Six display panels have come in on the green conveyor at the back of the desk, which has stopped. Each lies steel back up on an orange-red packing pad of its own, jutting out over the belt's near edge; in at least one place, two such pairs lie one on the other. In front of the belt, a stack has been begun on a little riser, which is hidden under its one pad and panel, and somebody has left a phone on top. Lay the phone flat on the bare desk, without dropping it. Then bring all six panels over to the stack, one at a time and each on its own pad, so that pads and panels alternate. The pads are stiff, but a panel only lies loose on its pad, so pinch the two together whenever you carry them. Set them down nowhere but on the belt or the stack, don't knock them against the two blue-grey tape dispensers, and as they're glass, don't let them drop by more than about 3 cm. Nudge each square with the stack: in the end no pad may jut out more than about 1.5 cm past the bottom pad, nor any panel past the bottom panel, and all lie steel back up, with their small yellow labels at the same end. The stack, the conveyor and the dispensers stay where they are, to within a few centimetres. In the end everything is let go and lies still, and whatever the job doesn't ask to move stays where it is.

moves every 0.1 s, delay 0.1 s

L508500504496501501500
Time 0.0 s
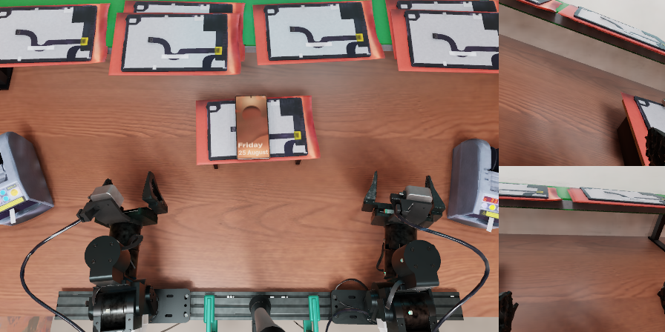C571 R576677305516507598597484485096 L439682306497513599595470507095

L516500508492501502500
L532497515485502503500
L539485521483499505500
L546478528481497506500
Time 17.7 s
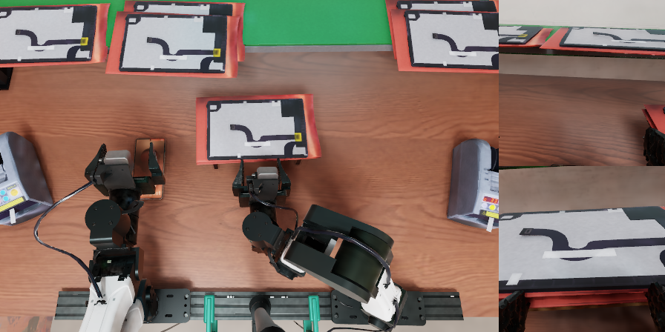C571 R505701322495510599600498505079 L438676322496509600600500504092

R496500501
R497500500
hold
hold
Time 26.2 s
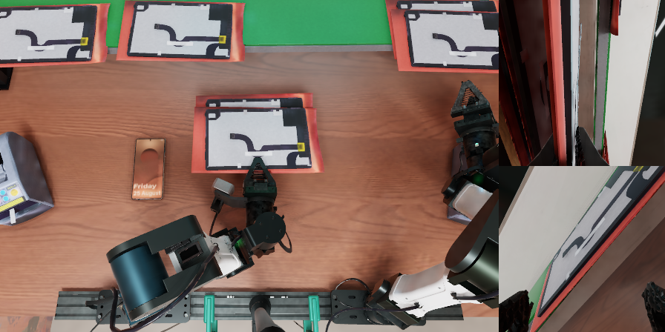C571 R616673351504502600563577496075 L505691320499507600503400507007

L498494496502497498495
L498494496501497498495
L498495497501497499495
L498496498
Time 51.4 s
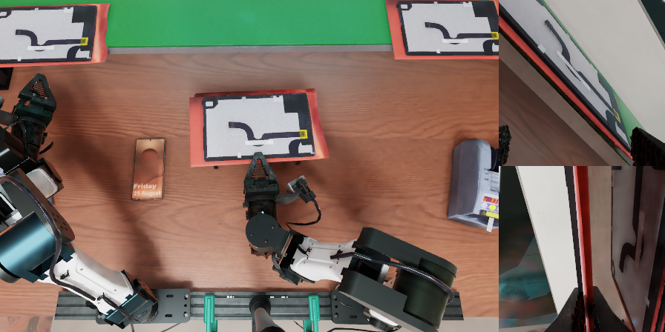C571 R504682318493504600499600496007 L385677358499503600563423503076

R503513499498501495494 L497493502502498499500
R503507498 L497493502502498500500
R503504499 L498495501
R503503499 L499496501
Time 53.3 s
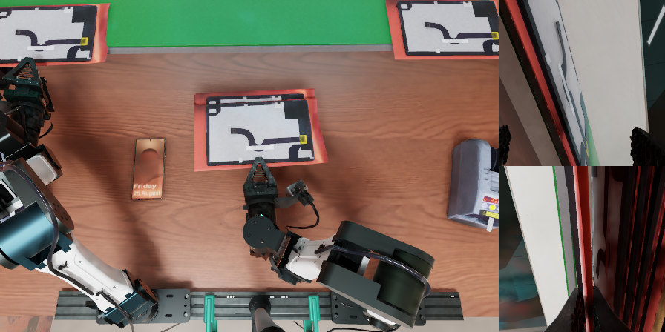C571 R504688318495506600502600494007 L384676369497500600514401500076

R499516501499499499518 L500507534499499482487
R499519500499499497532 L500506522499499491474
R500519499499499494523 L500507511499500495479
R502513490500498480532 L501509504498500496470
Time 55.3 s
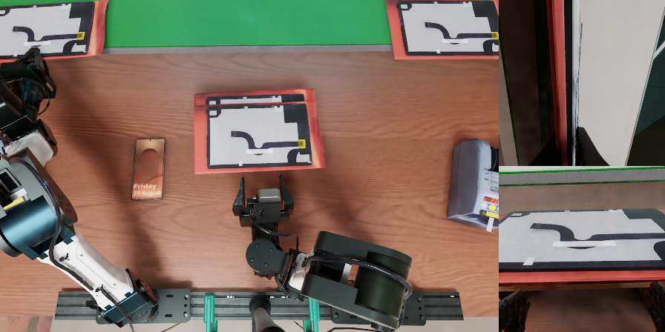C571 R506694310494506600600497507079 L383672377496506600495400506007

R497500502 L502476498504501503494
R498500501 L501485499503501503495
L500495500
hold
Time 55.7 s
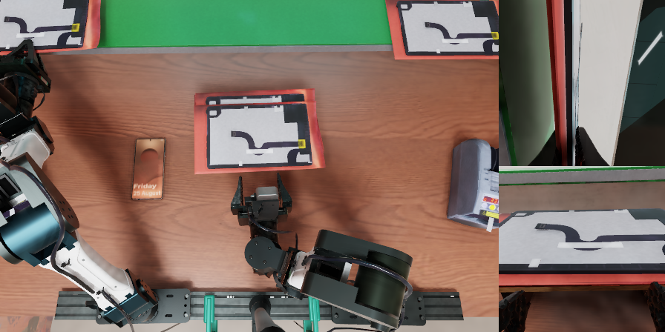C571 R505694310492507599600496508079 L384666377496502600497400502007

hold
hold
R500499504
R500499509
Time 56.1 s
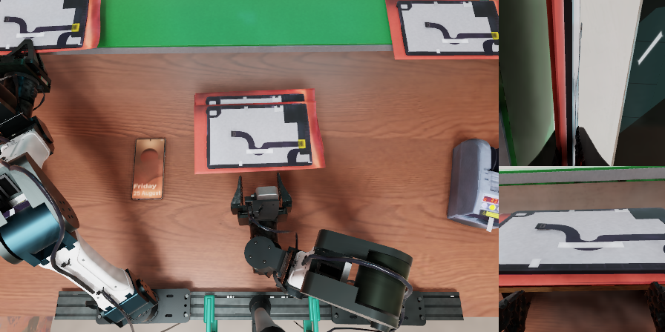C571 R505694310493507600600497508079 L384666377496502600497400502007

R499500513
R498501515 L501502501
R497502517 L501502501
R497504519500498497500 L500503501
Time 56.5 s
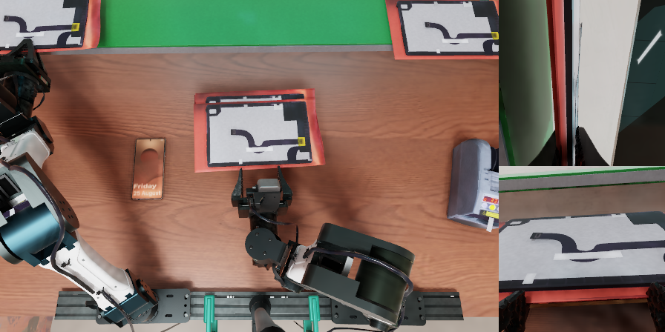C571 R505693315494506600600500506079 L384665377497502600498400501007

R497505518500498496500 L500503500
R497506517499498496500 L500503500
R497505511499498496500 L500503500
R497505506499498496500 L500503500
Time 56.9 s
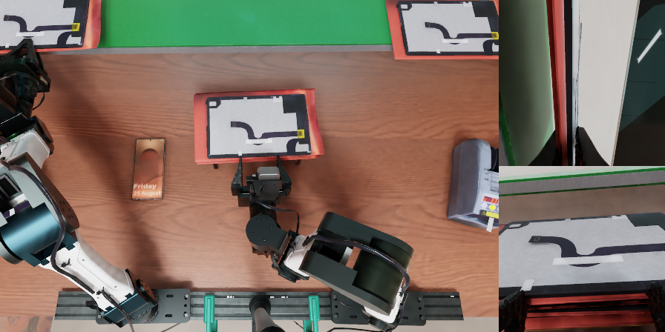C571 R505692321494506600600501506079 L384665377497501600498400501007

R498506502500499496500 L500503500
R498506501500499496500 L500503500
R498506501499499496500 L499503500
R498505501499499497500 L499503500
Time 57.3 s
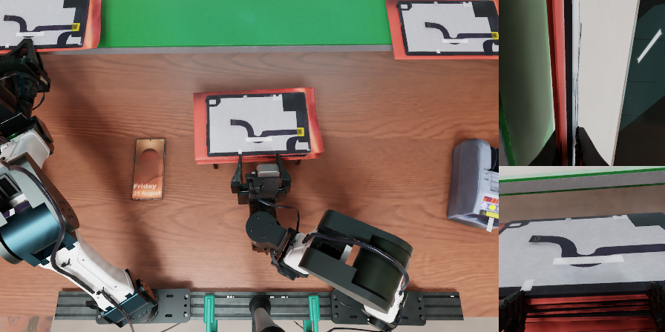C571 R505693321493506600600500507079 L384665377497501600498400501007

R498504501 L500503500
R499504500 L500503501
R499503500 L500503501
L499503500
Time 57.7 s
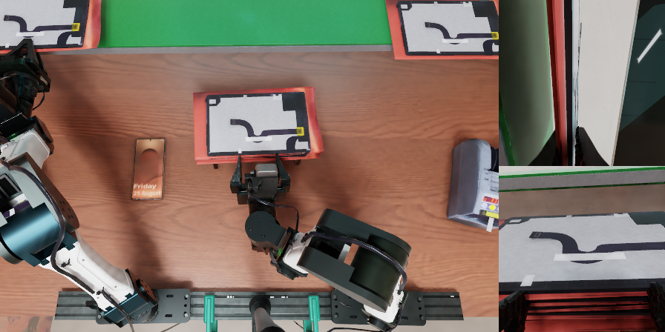C571 R505694322493506600600498507079 L384665377497501600498400501007

L499503500
L500503500
L500503501
L500503500
L500502500
L500502500
L500503500
L500502500
L500502500
L500502500
L500502500
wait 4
R502495491 L510502495
R504491482 L519502490
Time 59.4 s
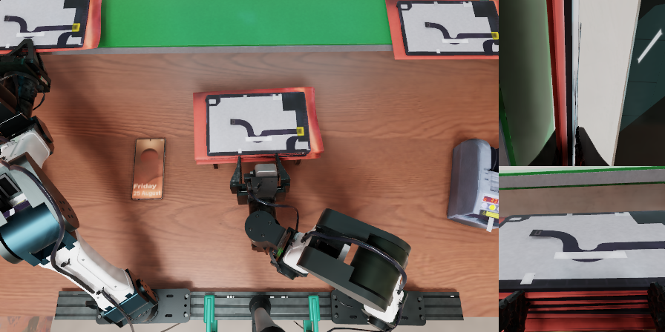C571 R505694322493507599600497507079 L384665377497501600499400501007

R520482479501500504500 L541505478
R536473480502502510500 L561500469
R559468487502503515500 L573486463503498502495
R573467492502504518500 L575479461504498502495
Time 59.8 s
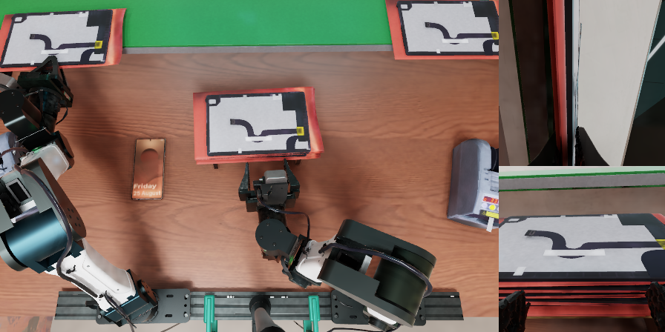C571 R513689316491507599600500509079 L401672369499505600497400505007

R582467497501504520500 L572485460503496502495
R579468497502502522500 L567492459502494501495
R575469502503500525500 L564496458502493501495
R571473507504497525500 L562496457503492501495
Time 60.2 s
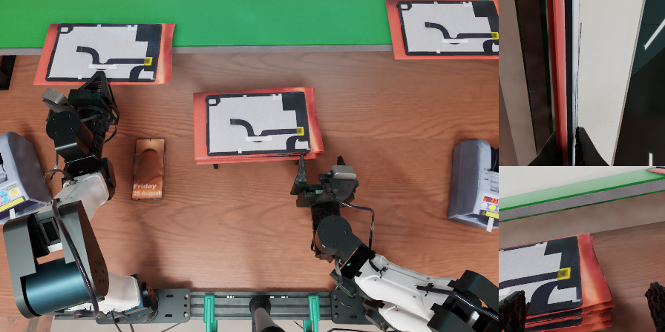C571 R545679317501507600598517498079 L430671357503505600498400505007

R565480517504495524500 L559497457503491501495
R557487524503491523500 L557499457502491500495
R548497534501488522495 L554503458502490500495
R542493543503487522495 L552508459501489500495
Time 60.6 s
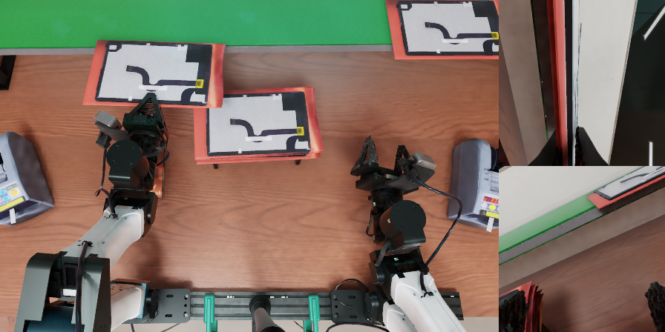C571 R575675325509505599591540490077 L457671344506503600500400503007

R541492549504487522500 L550515460500488500495
R544494549504489521500 L547519461500487500495
R548492550504492520500 L545524463498486501495
R552493550504495520500 L544534464495486503495
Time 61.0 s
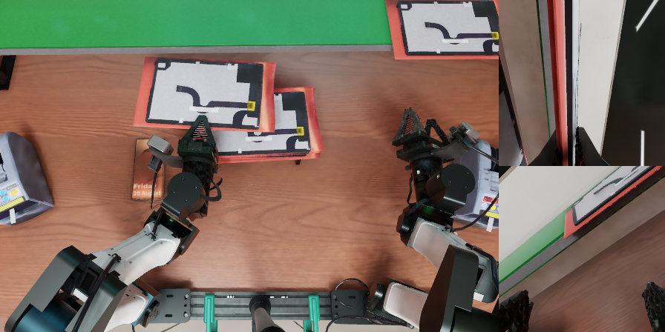C571 R594677342502506600581559494075 L483674332507500600499400500007

R553491548504497519500 L542529466497486502495
R553491546504498518500 L543519469499486500495
R542491536503499515500 L532512476500487499495
R531494526502499512500 L520508482500488498495
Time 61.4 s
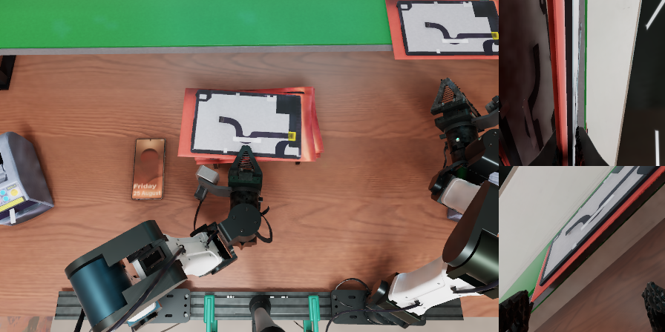C571 R613676358501504600569572497075 L503683320504503600503400503007

R515495514502500508500 L502504491500489498495
R506494507502500505500 L495501495500491498495
R502495503502501503500 L492501498500494499495
R502495502 L494502498500496499495
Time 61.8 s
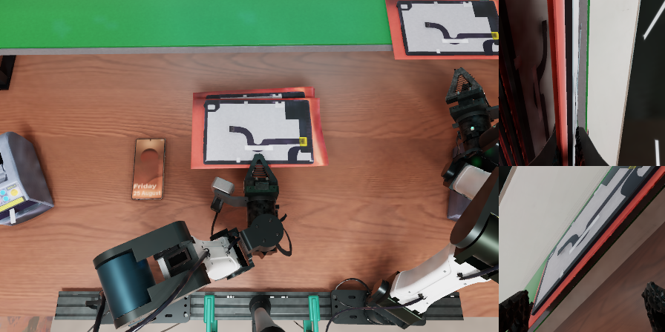C571 R616676361499503600564577498075 L505683319497502600502400502007

R503495502 L497502498
R503495502 L497502498
R503494502 L498502498
R503496502 L499501499
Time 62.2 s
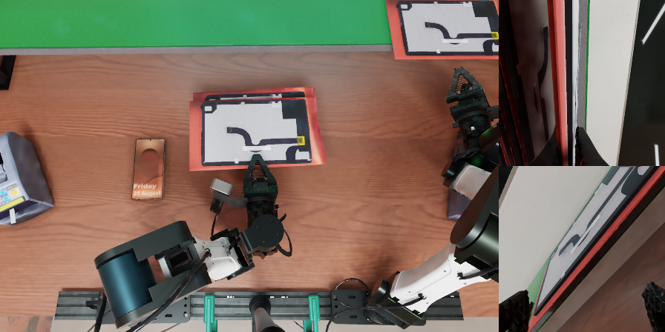C571 R617676361499503600563578499075 L504683318496502600501400502007

R502497501 L499501499
hold
hold
hold
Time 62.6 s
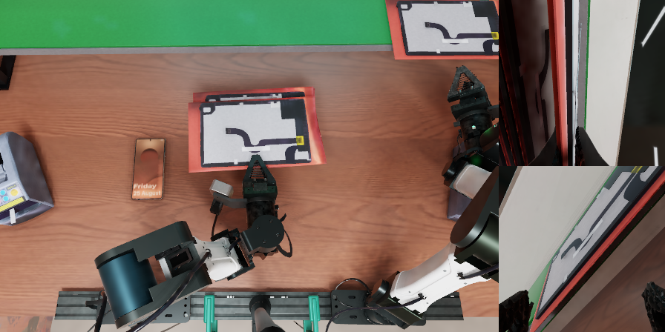C571 R617675362500502600563578499075 L504684318495502600501400502007

hold
hold
hold
hold
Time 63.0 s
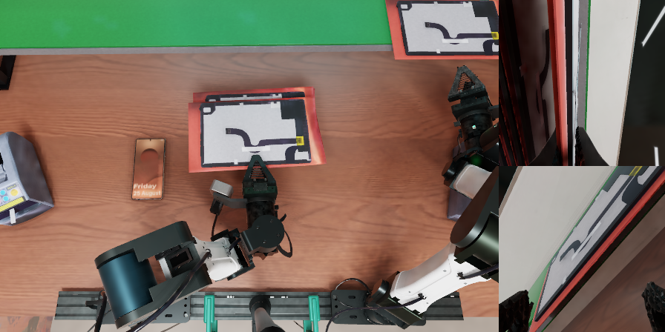C571 R617675362500502600563578498075 L504684318495502600501400502007

R498501506500499510500 L501504501
R498502511500499520500 L503508502
R498505521499500541500 L504512503
R495507529499499558500 L504514504
R495508536499499555500 L504510503500500499509
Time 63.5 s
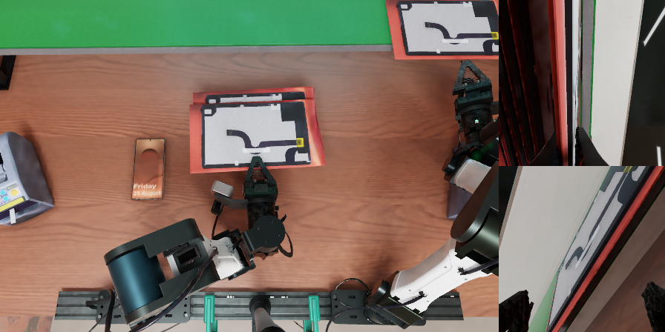C571 R617675367500501600538592500075 L504688318495503600502400503007

R497508538498500546500 L503507503
R499507536498501529487 L502506503501500499519
R500504533498501516487 L502509502501500499519
R500503520499501508474 L501512500500500503532
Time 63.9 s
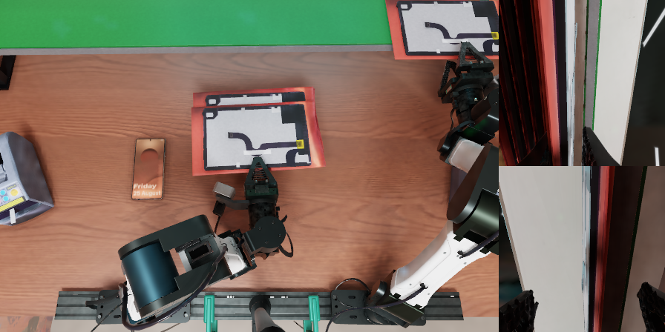C571 R617676380499501600503600499062 L505690319495502600499400502025

R500504509499501504479 L500513499499500506523
R500505503498501503470 L500511489498500521532
R499504502498500502479 L499508480497501534522
R499503501498500501474 L498506471497501553522
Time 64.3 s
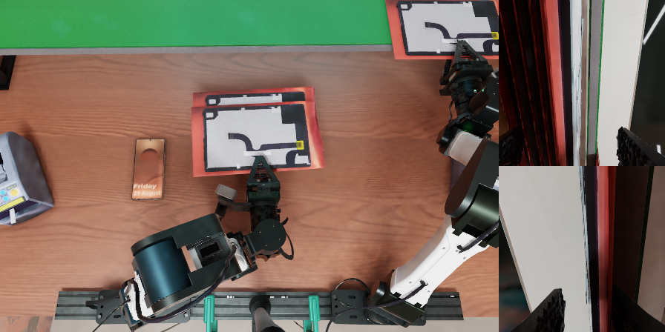C571 R617676382501501600500600499022 L507691316496501600509400502068

R498503499499499501484 L492507467496500566513
R498498498500499500488 L490506471496499578506
R498496497500499500492 L488503476496498584500
R498485497500499500493 L488501487496498587500
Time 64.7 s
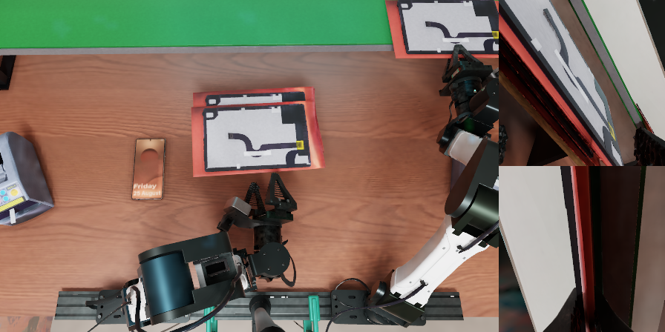C571 R617677382501502600499600498007 L508692306499502600567426502080

R498475497500499500494 L488501495496499587500
R497464497 L491500508497499568500
R497456497 L495501516498500549500
R497460497503499499494 L497501514499500530500
